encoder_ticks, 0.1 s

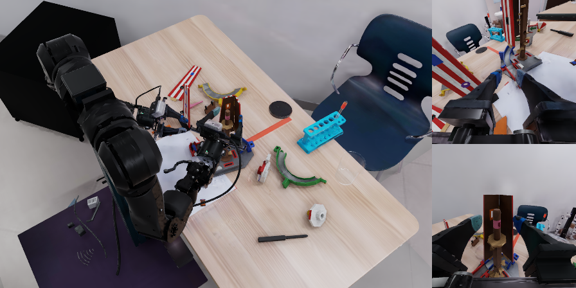R joints 2 15 -35 75 12 -1 36, 340 -13 229, 84 49 24, 50 -87 2, 61. L joints 0 -40 51 65 -20 0 -42, 262 109 95, 75 -63 -20, -66 -72 -20, 26. Camera -98 -572 1094, 33 47 -82, 83 -56 1
2076,2223,1646,2901,2185,2039,2460,61,2054,1592,2631,2792,1826,2049,1573,26

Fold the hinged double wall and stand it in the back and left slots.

2082,2214,1643,2869,2184,2045,2493,20,2054,1592,2631,2792,1826,2049,1573,27
